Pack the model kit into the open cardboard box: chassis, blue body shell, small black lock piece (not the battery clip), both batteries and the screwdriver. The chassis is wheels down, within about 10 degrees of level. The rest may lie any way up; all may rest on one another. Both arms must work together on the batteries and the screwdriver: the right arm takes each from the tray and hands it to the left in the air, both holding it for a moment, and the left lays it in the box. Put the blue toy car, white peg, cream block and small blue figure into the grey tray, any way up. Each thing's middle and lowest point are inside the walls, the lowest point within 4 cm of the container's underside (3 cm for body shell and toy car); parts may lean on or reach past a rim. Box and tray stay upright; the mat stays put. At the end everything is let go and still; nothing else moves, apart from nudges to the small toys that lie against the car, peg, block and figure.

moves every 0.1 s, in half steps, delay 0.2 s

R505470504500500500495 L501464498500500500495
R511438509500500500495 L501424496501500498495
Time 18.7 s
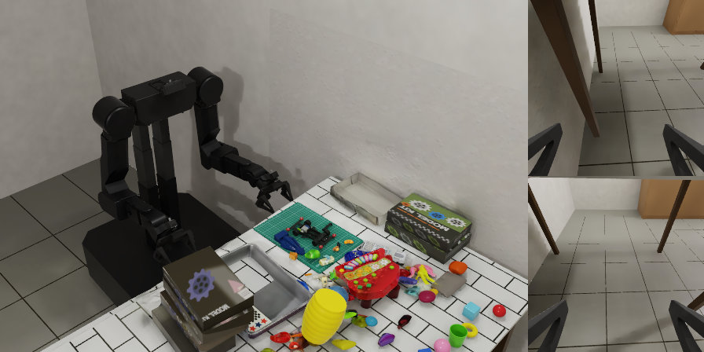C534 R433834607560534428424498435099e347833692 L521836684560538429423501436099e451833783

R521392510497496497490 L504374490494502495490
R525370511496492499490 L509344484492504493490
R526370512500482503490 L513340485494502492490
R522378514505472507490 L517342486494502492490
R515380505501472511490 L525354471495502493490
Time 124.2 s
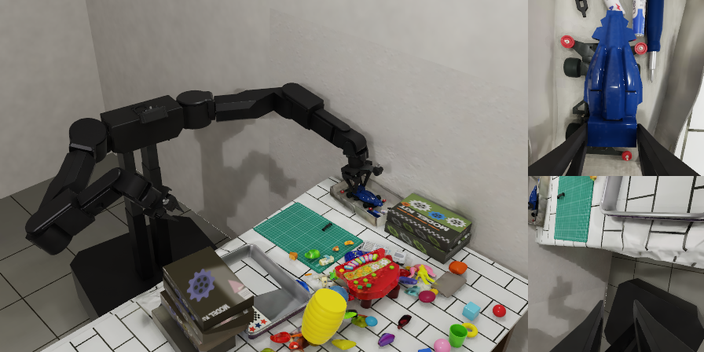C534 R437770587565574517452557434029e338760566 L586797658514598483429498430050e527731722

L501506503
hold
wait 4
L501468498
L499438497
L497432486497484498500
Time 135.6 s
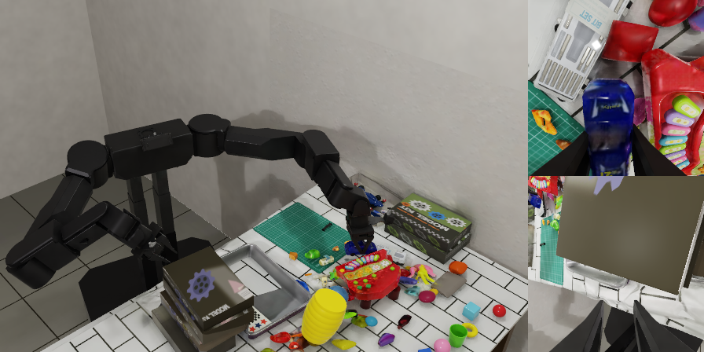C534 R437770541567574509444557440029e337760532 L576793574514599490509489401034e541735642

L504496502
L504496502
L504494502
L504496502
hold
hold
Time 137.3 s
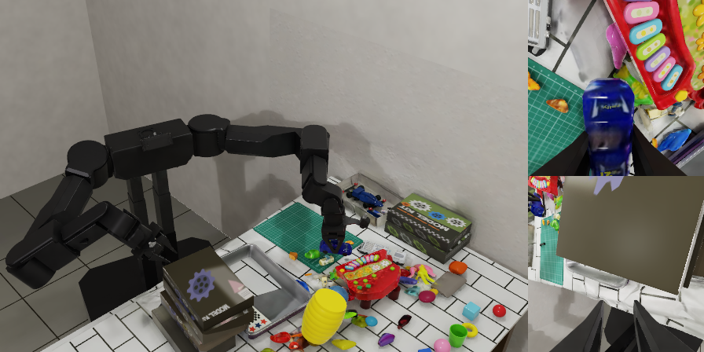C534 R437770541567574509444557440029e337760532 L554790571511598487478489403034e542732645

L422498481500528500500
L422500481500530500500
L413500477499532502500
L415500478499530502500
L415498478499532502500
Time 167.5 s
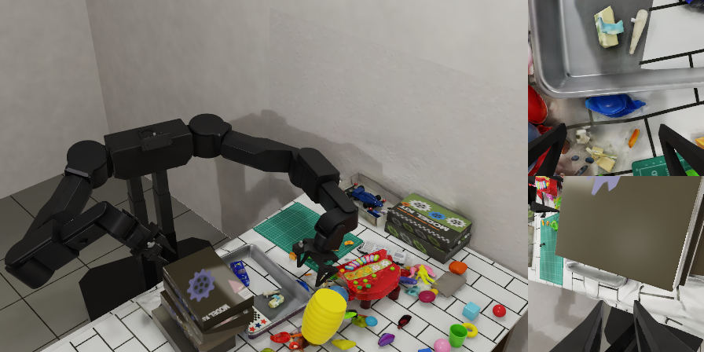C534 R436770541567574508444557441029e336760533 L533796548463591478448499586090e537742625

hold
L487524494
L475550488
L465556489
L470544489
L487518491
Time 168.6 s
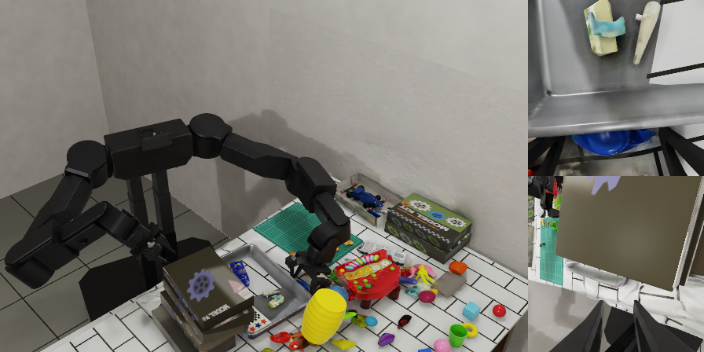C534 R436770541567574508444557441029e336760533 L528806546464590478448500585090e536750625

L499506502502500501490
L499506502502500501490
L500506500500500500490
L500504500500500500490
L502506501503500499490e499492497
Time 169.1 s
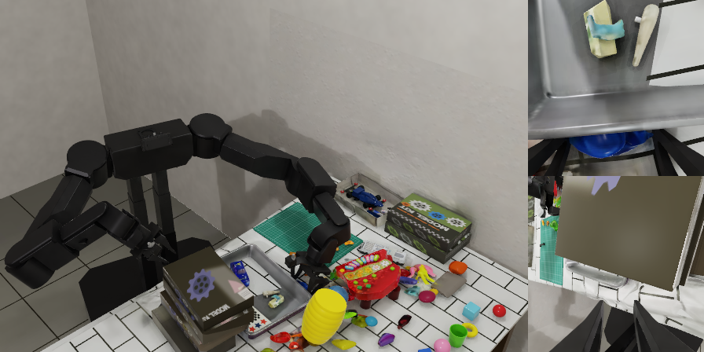C534 R436770541567574508444557441029e336760533 L527806546463590478449500586076e536751625

L499504502503500499490e499492497
L504502502502500496495
L504502502501500498495
L513484506500498500495
L517466511500500500505
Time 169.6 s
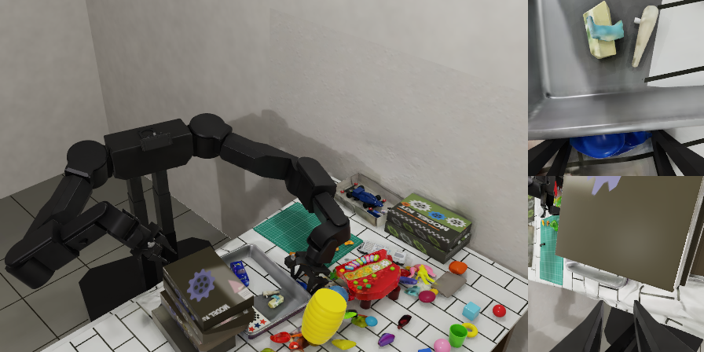C534 R436770541567574508444557441029e336760532 L527806545462590478449500586074e536750624

L517442511
L517418502
L521436499496496496500
L514470503
L506494505
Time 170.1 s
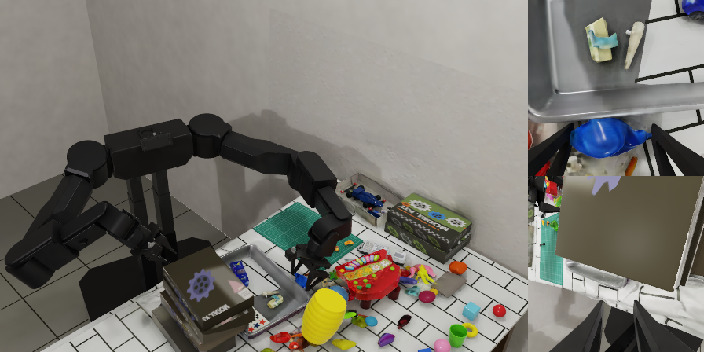C534 R436770541567574508444557441029e336760532 L527798546461590479449498586074e536744624

L507496508
L508496506
L508496506
L506494505
L504494502
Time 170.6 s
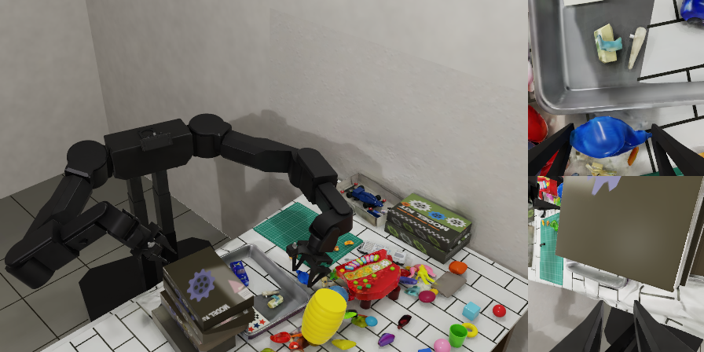C534 R436770541567574508444557441029e336760532 L528796546463590478449500586074e536742625

hold
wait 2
L476484504
L452470507
L431468517499506497500
L421476515498506499500
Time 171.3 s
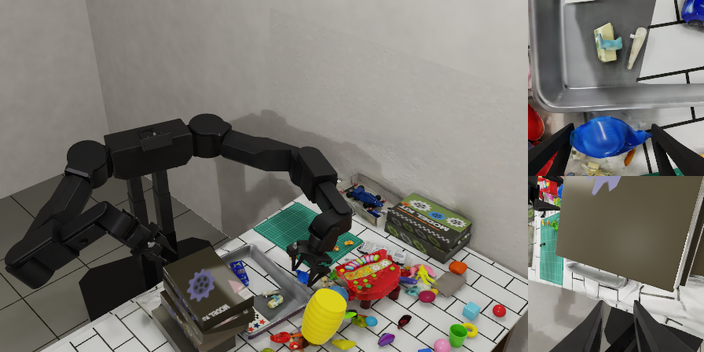C534 R436770541567574508444557441029e336760532 L527795547463590478446498584074e537741626

L422490517500508500500
L422494517500508500500
L424496518
L426498519
L432516520
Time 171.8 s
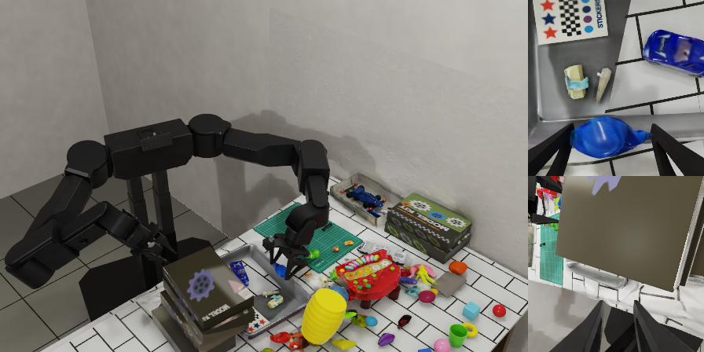C534 R436770541567574508444557441029e336760532 L510792549463590478447499585074e539739632

L443530516
L454540517
L463534515
L478528509
L491526505
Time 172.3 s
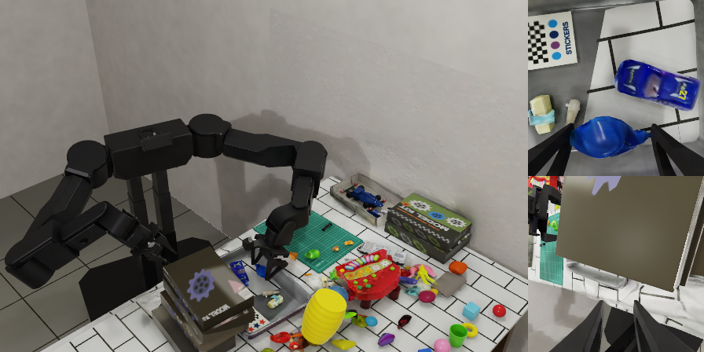C534 R436770541567574508444557441029e336760532 L497796552463590478448500585074e539741633

L495526502
L495522502
L496518500
L496520500
L496520500
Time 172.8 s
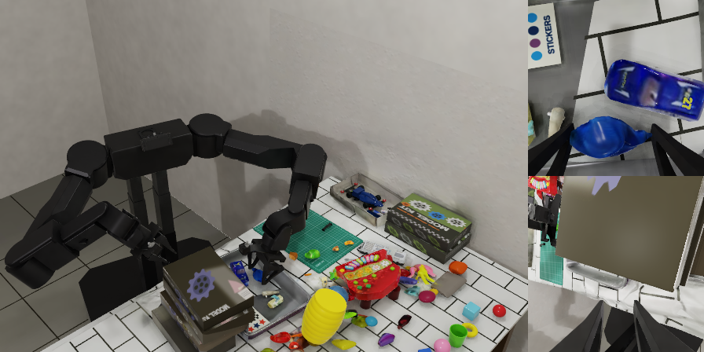C534 R436770541567574508444557441029e336760532 L495801553463590478449500586074e539744633

L496520500
L498512499
L498508499
L499504497500498500514e500514500
L499504497500498500514
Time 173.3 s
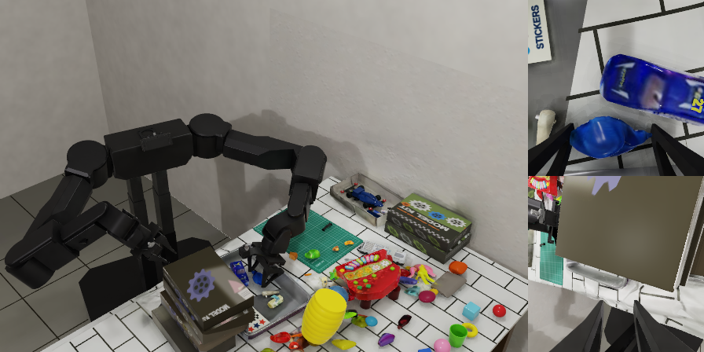C534 R436770541567574508444557441029e336760532 L495804554463591479449499586074e539745633

L495502497499500502510
L496498498
L499498497
hold
hold
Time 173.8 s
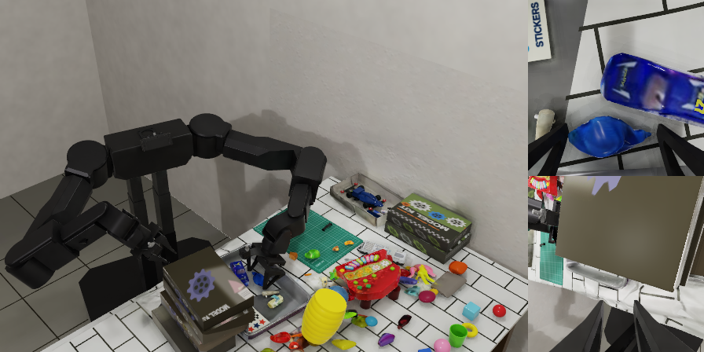C534 R436770541567574508444557441029e336760532 L495804554463591478448499585086e539746633

hold
hold
hold
L498464499
L498426499
L512390517
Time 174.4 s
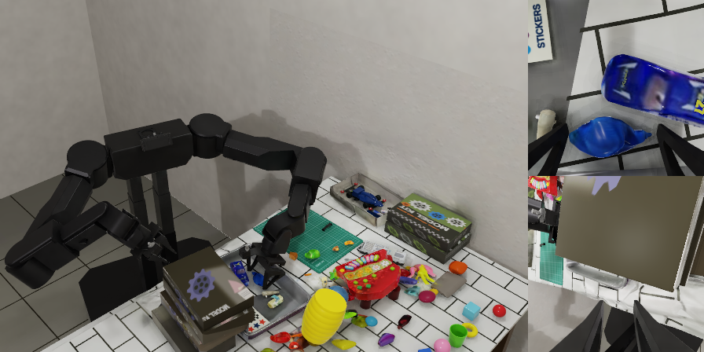C534 R436770541567574508444557441029e336760532 L495804553463590478448499585086e539747633

L530374535494502499500
L538418541
L534460530495496496500
L517482524
L509484522
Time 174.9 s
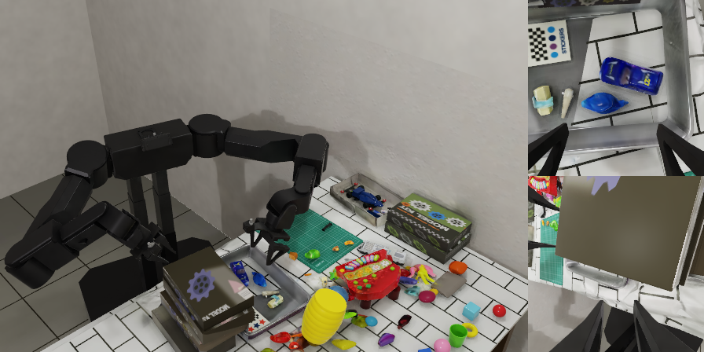C534 R436770541567574508444557441029e336760533 L498785559462590479449498586086e541737639

L513482520
L512480517
L511480514
L511482514
L511482514
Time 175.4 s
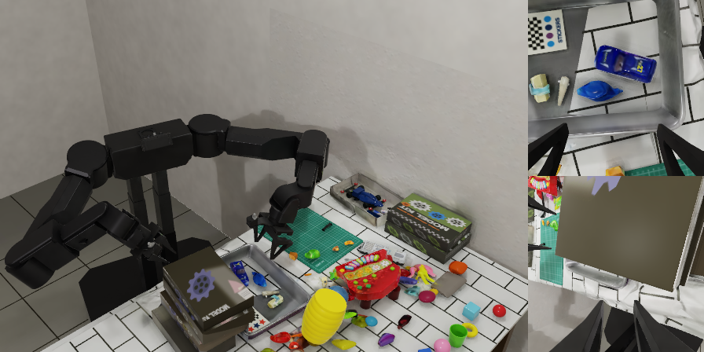C534 R436770541567574508444557441029e336760532 L501783563463591479449499586086e542736644

L510486512e499476515
L505488507e499478511
L508492506
L504496506
L504498506
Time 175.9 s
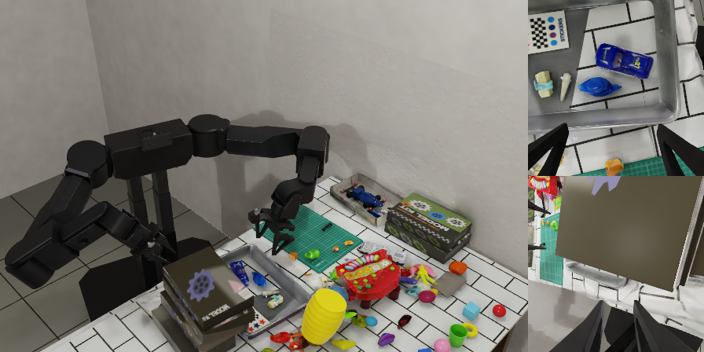C534 R436770541567574508444557441029e336760532 L502781564463590478449500586086e542733646

L504496506
L504496504
L502496501
hold
hold
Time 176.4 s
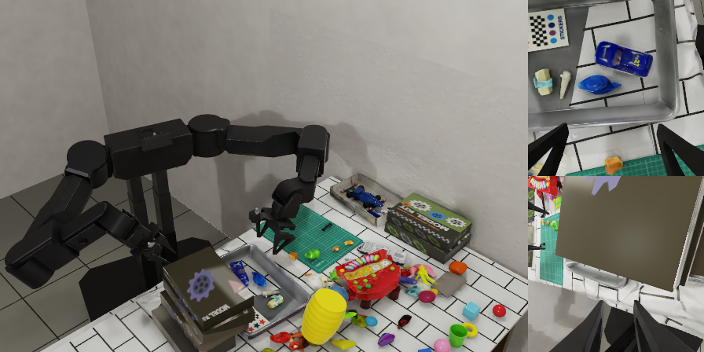C534 R436770541567574508444557441029e336760532 L502781565464591478448500586086e542733647

hold
hold
hold
hold
hold
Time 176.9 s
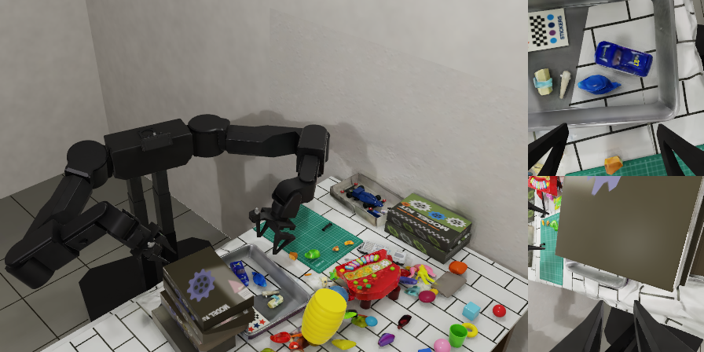C534 R436770541567574508444557441029e336760532 L502780565464591478448500586086e542733647

hold
hold
hold
hold
hold
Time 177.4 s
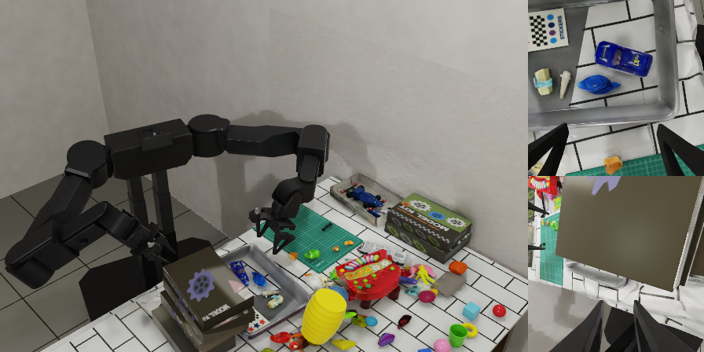C534 R436770541567574508444557441029e336760532 L502780565464591478448500586086e542733647

hold
hold
hold
hold
hold
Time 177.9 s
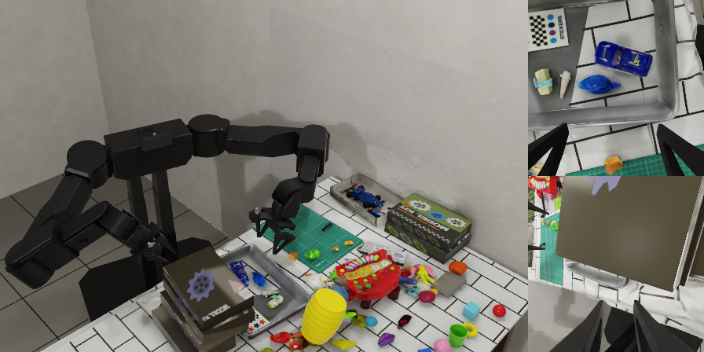C534 R436770541567574508444557441029e336760532 L502780565464591478448500586086e542733647

done
